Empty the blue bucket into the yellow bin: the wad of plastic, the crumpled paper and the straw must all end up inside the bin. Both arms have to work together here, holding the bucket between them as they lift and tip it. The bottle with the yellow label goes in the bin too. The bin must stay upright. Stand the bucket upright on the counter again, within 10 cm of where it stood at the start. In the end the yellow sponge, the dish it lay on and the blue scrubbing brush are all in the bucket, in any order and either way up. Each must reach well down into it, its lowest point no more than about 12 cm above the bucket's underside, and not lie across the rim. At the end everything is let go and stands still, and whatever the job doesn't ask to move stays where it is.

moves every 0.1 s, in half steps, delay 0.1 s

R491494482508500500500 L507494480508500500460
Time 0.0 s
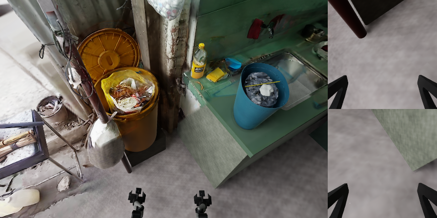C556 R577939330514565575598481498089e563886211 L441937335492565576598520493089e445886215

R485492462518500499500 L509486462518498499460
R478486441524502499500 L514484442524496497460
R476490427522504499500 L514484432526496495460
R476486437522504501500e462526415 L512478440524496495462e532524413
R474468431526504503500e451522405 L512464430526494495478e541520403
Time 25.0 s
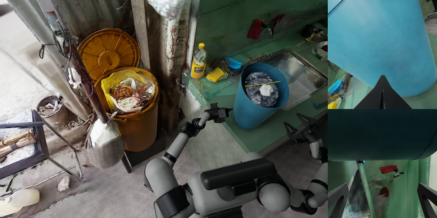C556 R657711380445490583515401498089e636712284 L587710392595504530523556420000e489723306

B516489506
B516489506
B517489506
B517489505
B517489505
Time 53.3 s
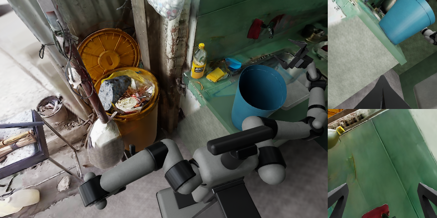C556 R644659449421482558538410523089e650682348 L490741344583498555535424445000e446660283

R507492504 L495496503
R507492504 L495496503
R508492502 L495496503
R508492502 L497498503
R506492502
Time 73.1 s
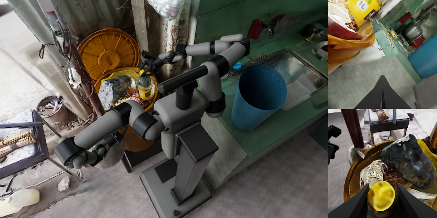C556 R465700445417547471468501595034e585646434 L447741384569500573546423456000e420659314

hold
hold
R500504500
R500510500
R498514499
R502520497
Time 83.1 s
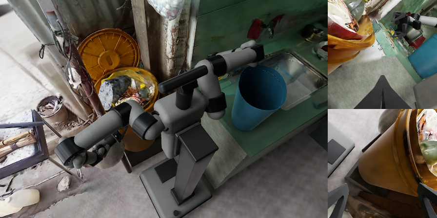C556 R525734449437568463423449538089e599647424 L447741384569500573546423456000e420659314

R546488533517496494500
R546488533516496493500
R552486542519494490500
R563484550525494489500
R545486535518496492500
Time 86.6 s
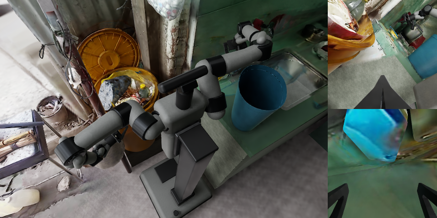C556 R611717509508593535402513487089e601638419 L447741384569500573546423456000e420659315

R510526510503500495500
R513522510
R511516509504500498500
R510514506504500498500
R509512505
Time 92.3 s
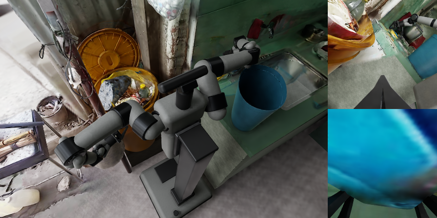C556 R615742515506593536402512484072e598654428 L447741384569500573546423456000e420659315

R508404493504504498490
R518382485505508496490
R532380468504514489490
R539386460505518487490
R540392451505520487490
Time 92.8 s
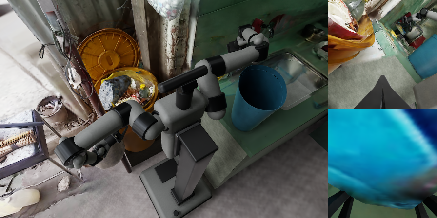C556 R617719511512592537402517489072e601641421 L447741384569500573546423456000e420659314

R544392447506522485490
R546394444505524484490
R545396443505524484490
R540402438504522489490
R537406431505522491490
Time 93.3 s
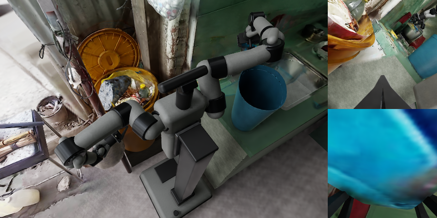C556 R627694498530588536405529508072e604627404 L447741384569500573546423456000e420659314

R536412421503522495490
R530416416501522498490
R524420410502522504490
R516424408503520506490
R511438416503516511490
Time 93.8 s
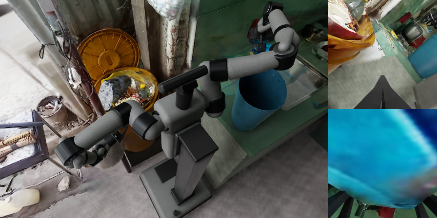C556 R633675478537588530408530526072e605619387 L447741384569500573546423456000e420659314

R506454425500512512490e484472440
R502464429500510512490e480472447
R500478452499508509490
R499486449498508511490
R491488439498506515490
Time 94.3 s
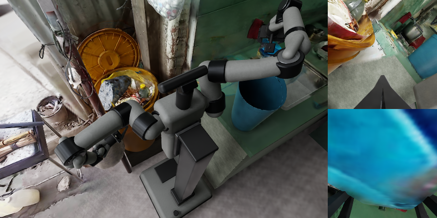C556 R635664462532590529409521535072e602614373 L447741384569500573546423456000e420659315

R493482424499508518490
R496486447499508513490
R493498448497508510490
R488506437496508511490
R489508420495510513490
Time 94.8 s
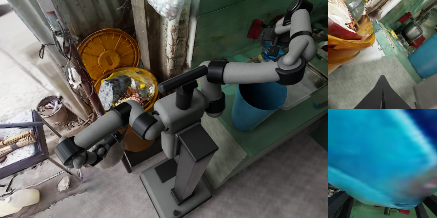C556 R633662449524594526409512539072e599612364 L447741384569500573546423456000e420659315

R496502447498508508490e473486466
R493516452496508502490e471486470
R495534444489510498490
R495542433489514498490
R498522460496510500490
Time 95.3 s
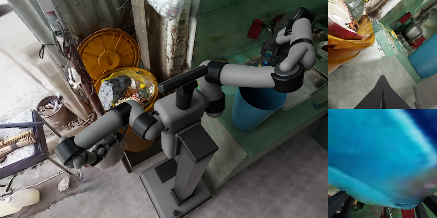C556 R630667434521596519411510544072e593611355 L447741384569500573546423456000e420659315

R497532466494508494490
R495550465492510491490
R492564454487510490490
R499538469492508493490
R498540476492508491490e502510485
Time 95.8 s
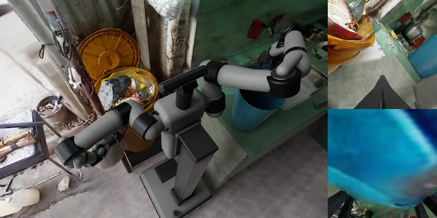C556 R628678424526596510415518549072e589610350 L447741384569500573546423456000e420659315

R502556473490510485490e505514484
R486572471488508489490
R493540484493504492490
R500540479493506492490
R502556473491510488490e512518491
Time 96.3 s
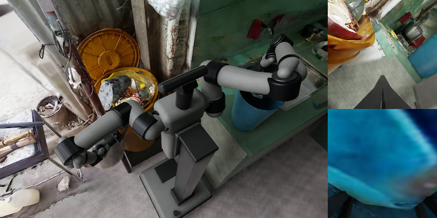C556 R628690419535594501419530551072e589612348 L447741384569500573546423456000e420659315

R493572468486510488490e519522495
R492542491495504493490
R493542492496504495490
R497558482494510494490
R489572475491510495490
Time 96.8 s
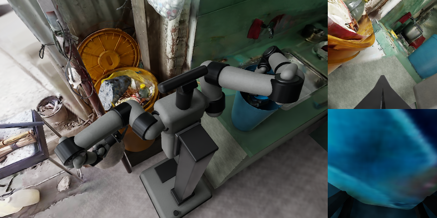C556 R628704413542590491426540554072e592615348 L447741384569500573546423456000e420659315

R493542489495504497490e519518504
R497544489496506500490e523522504
R496560491500512504490
R497568485499514506490
R500542496500508504490
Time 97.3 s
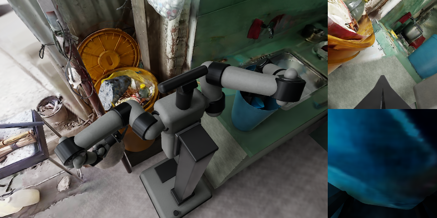C556 R626719409541590484430542557072e596619351 L447741384569500573546423456000e420659315

R498536499501508505490
R499538497503510506490
R497538494502510508490
R497528501503508506490
R497522501503506506490
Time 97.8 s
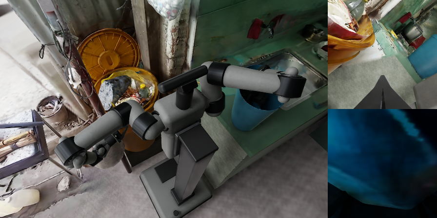C556 R626728408535592482431539562072e600621356 L447741384569500573546423456000e420659315

R497520498503506506490
R497518498502506504490
R496516500502506504490
R496516500501506505490
R497516498501506505490
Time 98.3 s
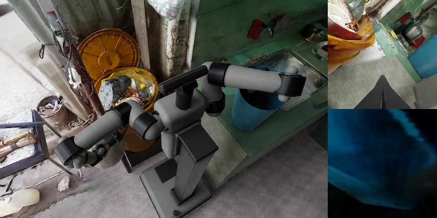C556 R626733407531593482432535564072e601622358 L447741384569500573546423456000e420659315

R497510498
R496504500
hold
hold
hold
R498502499502504501520
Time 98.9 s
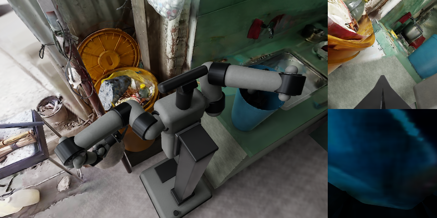C556 R626734407530594482432534565072e602623359 L447741384569500573546423456000e420659315

R498502499500502500520
R500500500500502500517
hold
hold
hold
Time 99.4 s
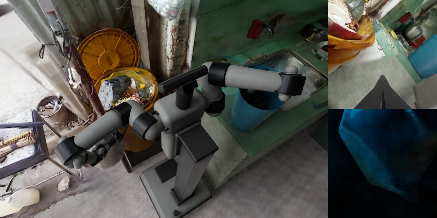C556 R626735407529594482433533566089e602623358 L447741384569500573546423456000e420659315

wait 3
R496470500502498501500
R493444500505498503500
R490408501506496506500
R488394497506496506500
R491386499508496507500
R492388498505496507500
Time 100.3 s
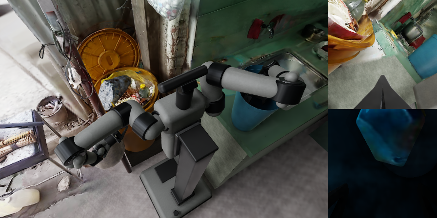C556 R623716410525596489430526566089e596620349 L447741384569500573546423456000e420659315

R500388507505498507500
R501390514507498508500
R510394519507500508500e485476505
R516394525507502508500e492476518
R514400540507502508500
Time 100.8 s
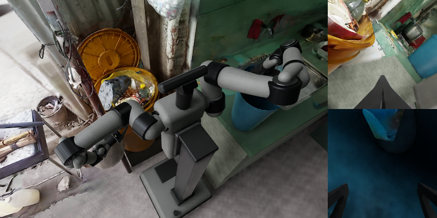C556 R623688415516599497427514567089e589613346 L447741384569500573546423456000e420659315

R510404552505502507500
R498434556499502502500
R488458558496502495500
R480472558494500494500e500482544
R491482536497500494500e511498520
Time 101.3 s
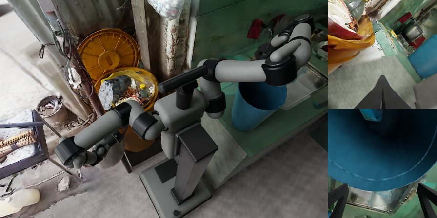C556 R623670428513599501430509570089e586605358 L447741384569500573546423456000e420659315

R487496539496500491500
R478496554496502486500
R465500568493500484500
R478506538492500491500e513500526
R479514536493498492500e524508523
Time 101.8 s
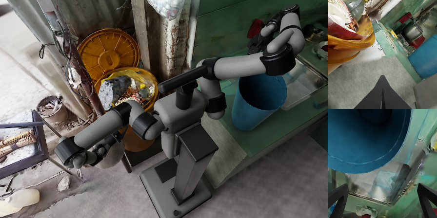C556 R619668441523597498433517572089e586603366 L447741384569500573546423456000e420659315

R472518553496496491500
R463522564494494490500
R475516539495494493500
R480524535494492494500
R481528549497490494500
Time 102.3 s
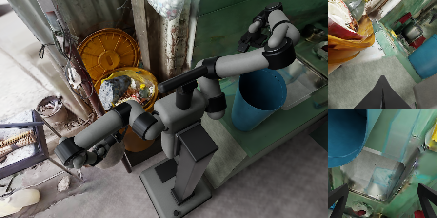C556 R613672453528596496433522570089e590604374 L447741384568500573546423456000e420659314

R476538562498488492500e525516556
R485528538497492494500
R483528537499488497500
R485536547499484497500
R478548559500482500500
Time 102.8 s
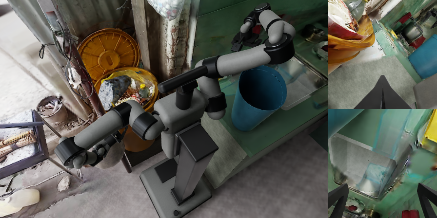C556 R609679464532595498428525565089e594607383 L447741384568500573546423456000e420659314

R488532537500488500500
R491532536502488501500
R492540546504482500500
R485554554503478502500
R486538531501484503500
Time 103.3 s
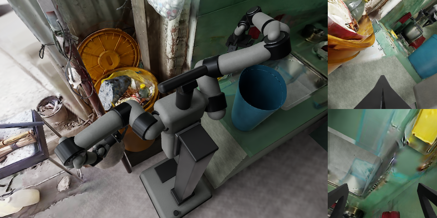C556 R606689475530595504420523556089e597612393 L447741384568500573546423456000e420659314

R490534533501486503500
R491542543502482504500
R484558548501478505500
R485542526500484504500
R489538526500486504500
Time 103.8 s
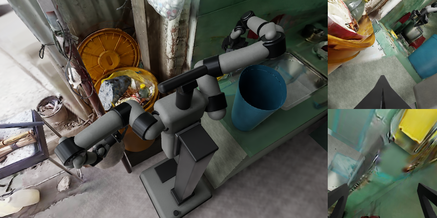C556 R603700485526596510413518546089e600619403 L447741384568500573546423456000e420659314

R493546535501484505500
R488562541500480507500
R487546523499486506500
R490544522499490506500
R495552529500488507500
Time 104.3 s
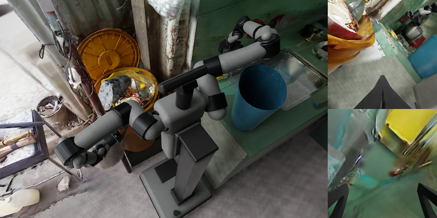C556 R601711493519597515408512537089e601627411 L447741384568500573546423456000e420659314

R493564528498488511500
R490552513495490509500
R496538511499494506500
R496532514499496506500
R500534512499496506500
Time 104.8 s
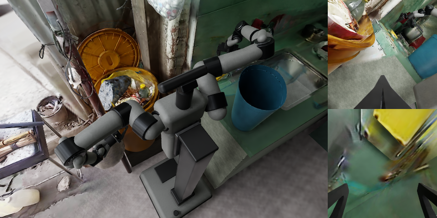C556 R601722499511598517405505532089e602635418 L447741384568500573546423456000e420659314

R494530506497494505500
R497524501498496503500
R498518503
R501516503499496502500
R500516504
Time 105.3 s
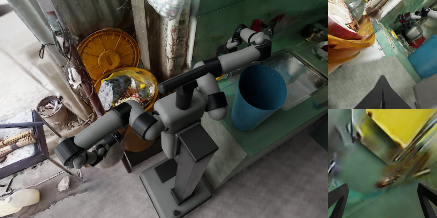C556 R600728501507598516405501531089e602640421 L447741384568500573546423456000e420659314

R500514504498498503500
R498516503
R500512500
R498506496
hold
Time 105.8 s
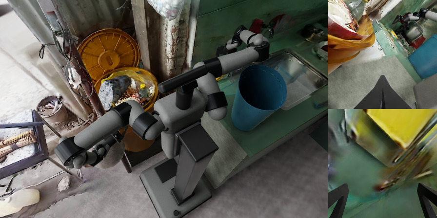C556 R600731503505599516405500531089e602643422 L447741384568500573546423456000e420659314

hold
hold
R496504495497494501500
R492508493497492501500
R491512492496492500500
R489512491496492500500
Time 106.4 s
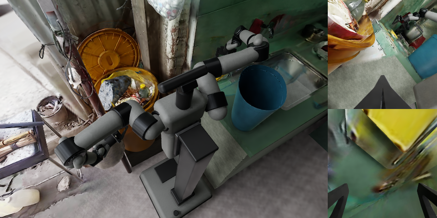C556 R600731502504599515404500528089e602643423 L447741384568500573546423456000e420659314

R485512494497492501500
R488510493496492500500
R488506493497494501500
R493510496
R498514499
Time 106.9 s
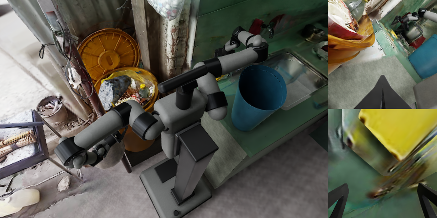C556 R597733501503599513403500523089e602645424 L447741384568500573546423456000e420659314

R500516500
R500512500
R499512502
R499516502
R498518499
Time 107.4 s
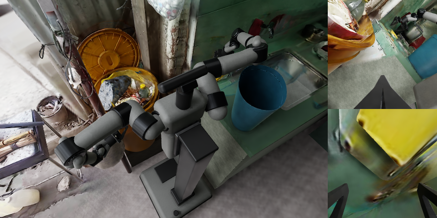C556 R597736501503599513403500522089e602646424 L447741384568500573546423456000e420659314

R498512499
R499510502
R500516500
R500520500
R500514500
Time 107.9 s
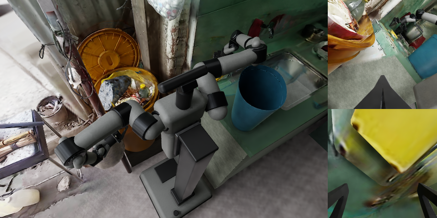C556 R597739501503599513402500522089e602648425 L447741384568500573546423456000e420659314

R502512501
R503512502
R502516501
R502514501
R502512501
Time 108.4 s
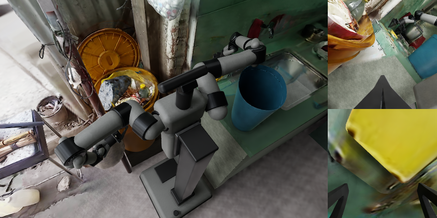C556 R597742500503599513402500522089e602649425 L447741384568500573546423456000e420659314

R503514502
R501516503
R502514501
R502512501
R502512504
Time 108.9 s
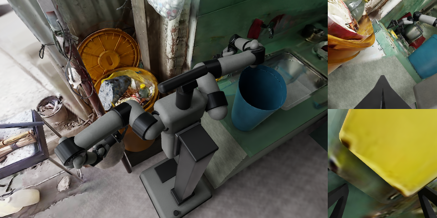C556 R597746500503599512402500522089e602651426 L447741384568500573546423456000e420659314

R501516503
R499512502
R500500500
R500500500
R499498502
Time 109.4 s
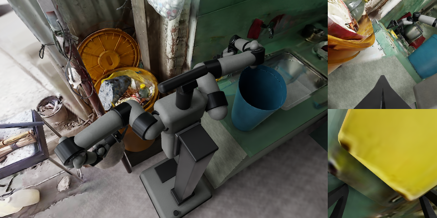C556 R597747500503599513402500522089e602652426 L447741384569500573546423456000e419659315

R501498503
hold
hold
hold
hold
